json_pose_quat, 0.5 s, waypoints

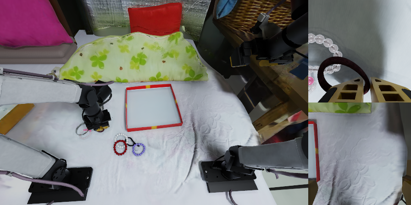R 278 -353 310, 47 0 -88, 1 -100 1, 94. L 206 206 11, -2 -1 -100, 35 -94 1, 5. Camera -75 -1 556, 61 -6 -79, -5 -100 3
{"right": {"position": [0.278, -0.353, 0.310], "rotation": [0.001, 0.970, 0.007, 0.244], "gripper": 0.094}, "left": {"position": [0.206, 0.206, 0.011], "rotation": [0.005, 0.984, 0.178, -0.011], "gripper": 0.005}}

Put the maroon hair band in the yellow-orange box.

{"left": {"position": [0.206, 0.212, 0.066], "rotation": [-0.001, 0.985, 0.175, -0.008], "gripper": 0.000}}
